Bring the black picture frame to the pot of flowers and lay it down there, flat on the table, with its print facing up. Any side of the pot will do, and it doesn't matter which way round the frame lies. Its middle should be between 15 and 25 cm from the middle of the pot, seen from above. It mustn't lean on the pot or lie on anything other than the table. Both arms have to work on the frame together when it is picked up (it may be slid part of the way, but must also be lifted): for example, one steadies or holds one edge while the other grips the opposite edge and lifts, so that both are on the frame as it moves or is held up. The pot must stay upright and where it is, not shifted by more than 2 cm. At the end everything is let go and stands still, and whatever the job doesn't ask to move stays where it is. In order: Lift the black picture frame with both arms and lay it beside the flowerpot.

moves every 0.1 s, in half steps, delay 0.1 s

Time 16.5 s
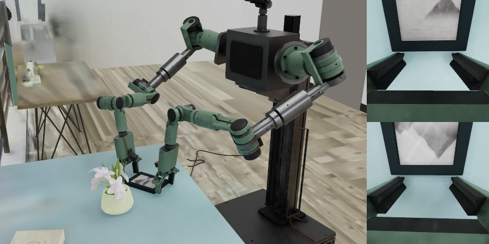C520 R445719654511599493447500415077e464648731 L483720632488599507554501584077e551631574 E500548

R491478506 L507478493
R493474503 L505474496
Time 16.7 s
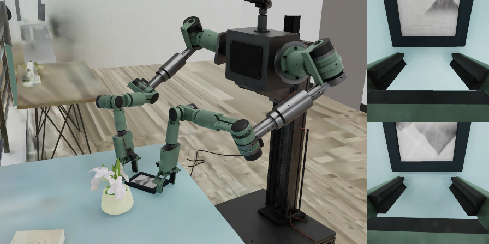C520 R444718655511599493447500415077e463647732 L484718631488599507553500584077e551631572 E500548

R496472502 L502472497
R497472501e504494490 L501472498
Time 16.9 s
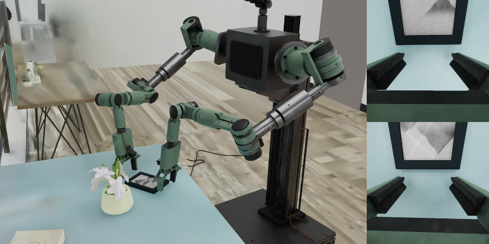C520 R443716655511599493448500415077e463647732 L484716630488599507553500584077e551630571 E500548

R497472501e505494489 L501472498
R496472502 L502472497
